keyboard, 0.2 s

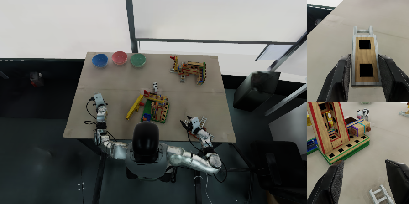R 224 1009 424, -54 30 79, 83 3 56, 51. L -368 1050 597, -41 41 81, 91 10 41, 31. Camera 1139, 2 88 48, 100 -2 0

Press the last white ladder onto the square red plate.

R> a6 r2 s1 q1 j1 z2 L> a4 r24 i2 j5 x31
